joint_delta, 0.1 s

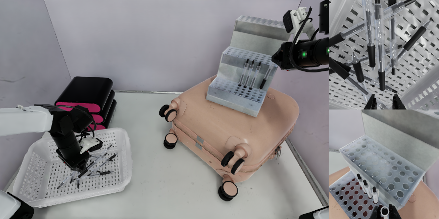R joints 17 79 105 -57 6 2, 359 -311 435, 84 16 -52, 20 -98 1, 9. L joints -24 84 48 -55 2 14, 202 307 73, -1 -4 -100, -61 -79 4, 18. Camera -176 8 685, 76 1 -65, 3 -100 2

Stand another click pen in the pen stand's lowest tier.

R504481423560499503491 L494527482547477474499
